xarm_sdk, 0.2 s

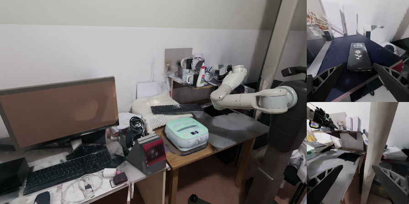R 250 -408 258, 90 35 -26, 36 -93 1, 82. L 581 -26 370, 84 -33 -43, -36 -93 0, 81. Camera -473 1065 744, 85 -34 -40, -37 -93 0
right.set_servo_cartesian([250.3, -408.3, 258.0, 178.2, -74.7, 22.9])
right.set_gripper_position(850)
left.set_servo_cartesian([580.7, -26.4, 370.2, 179.8, -64.3, -21.2])
left.set_gripper_position(840)

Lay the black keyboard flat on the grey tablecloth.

left.set_servo_cartesian([568.1, -23.9, 377.3, 179.3, -64.4, -21.2])
left.set_gripper_position(850)
